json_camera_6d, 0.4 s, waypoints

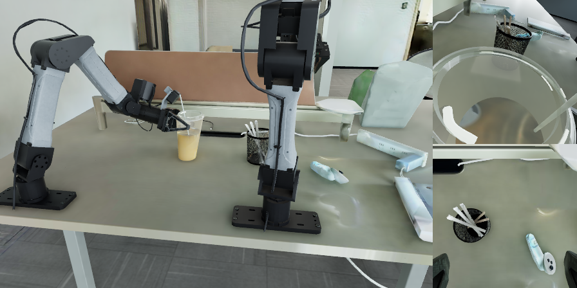R 222 -211 844, 7 59 80, 99 4 -12, 98. L -94 -64 1010, 96 28 -2, -7 16 -98, 97. Camera 454, 0 -92 -40
{"right": {"position": [0.222, -0.211, 0.844], "rotation": [0.102, -0.803, 0.587, 0.992, 0.038, -0.121], "gripper": 0.098}, "left": {"position": [-0.094, -0.064, 1.010], "rotation": [0.272, -0.947, -0.173, -0.067, 0.160, -0.985], "gripper": 0.097}}

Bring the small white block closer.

{"right": {"position": [0.222, -0.211, 0.844], "rotation": [0.102, -0.803, 0.587, 0.992, 0.038, -0.120], "gripper": 0.098}, "left": {"position": [-0.142, -0.072, 1.008], "rotation": [0.273, -0.947, -0.170, -0.048, 0.163, -0.985], "gripper": 0.098}}
